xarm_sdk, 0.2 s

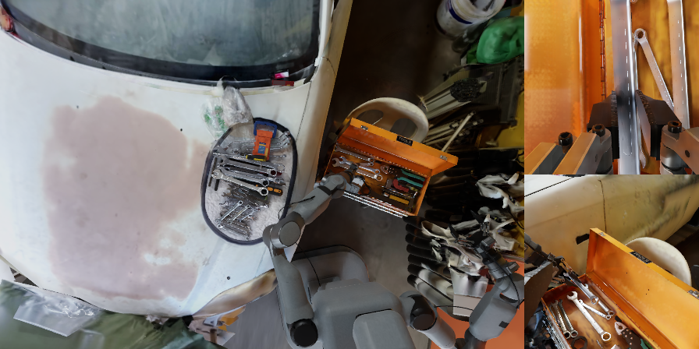R 300 -457 132, 90 35 -26, 36 -93 -1, 100. L 570 -205 -221, 30 -58 -76, -72 39 -58, 15. Camera 514 274 1492, 5 -1 -100, -16 -99 0
right.set_servo_cartesian([300.2, -457.3, 132.2, -177.9, -75.2, 19.1])
right.set_gripper_position(850)
left.set_servo_cartesian([570.5, -205.1, -220.6, -142.9, -17.2, -131.5])
left.set_gripper_position(123)

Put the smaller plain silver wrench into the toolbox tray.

left.set_servo_cartesian([572.2, -208.1, -256.8, -143.0, -18.0, -130.8])
left.set_gripper_position(0)
